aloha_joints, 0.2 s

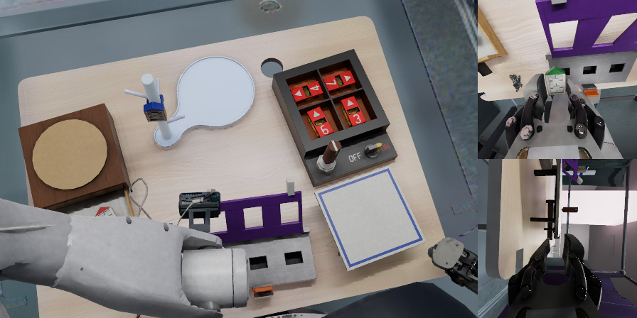R joints 27 50 -66 -91 -130 41 -59, 202 -349 63, 73 68 -7, 5 5 100, 23. L joints -7 -72 34 -126 -93 57 27, 265 59 98, 25 -2 -97, -14 -99 -2, 36. Camera 128 39 1029, 32 -7 -95, -21 -98 0
[-0.131, -1.253, 0.589, -2.197, -1.618, 0.997, 0.472, 0.28, 0.476, 0.873, -1.153, -1.591, -2.269, 0.713, -1.023, 0.19]

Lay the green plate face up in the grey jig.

[-0.133, -1.340, 0.631, -2.218, -1.754, 0.915, 0.670, 0.00, 0.476, 0.873, -1.153, -1.591, -2.269, 0.713, -1.023, 0.19]
